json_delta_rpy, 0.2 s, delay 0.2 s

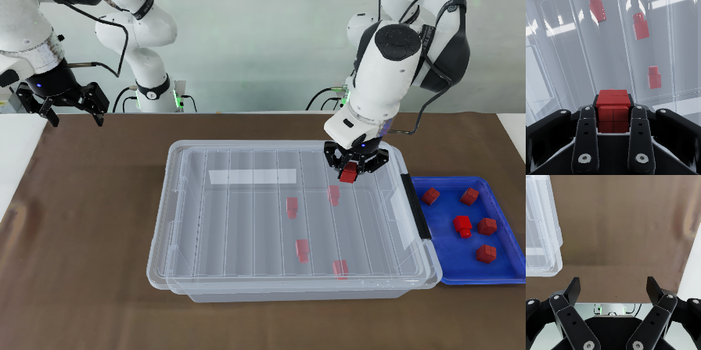R 534 -402 354, -8 -1 -100, 2 -100 1, 88. L 590 179 247, -1 1 -100, -21 -98 0, 32. Camera 1062 -44 886, -59 4 -80, 2 100 3

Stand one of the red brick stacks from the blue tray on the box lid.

{"left": {"position": {"x": -10.5, "y": -28.0, "z": 0.1}, "rotation": {"roll": -0.3, "pitch": -0.1, "yaw": 1.4}, "grip": 0.00}}
